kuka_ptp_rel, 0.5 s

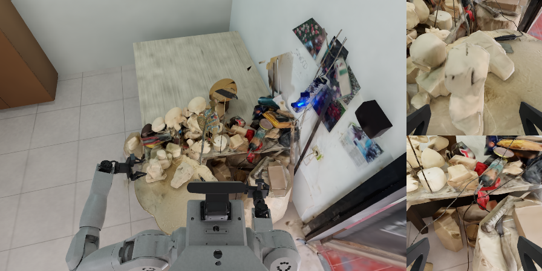R joints 31 -2 -4 125 -5 -27 0, 438 -253 123, 92 -2 -40, -3 -100 -2, 89. L joints -7 54 4 -92 25 11 74, 499 398 187, 26 -81 -52, -93 -35 8, 89. Camera -142 28 1487, 56 2 -83, 1 -100 -1

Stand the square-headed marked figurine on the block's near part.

R: GRIP(88.8)
L: PTP_REL {A1 4.64, A2 0.49, A3 -3.51, A4 3.57, A5 -0.25, A6 -1.35, A7 3.73}
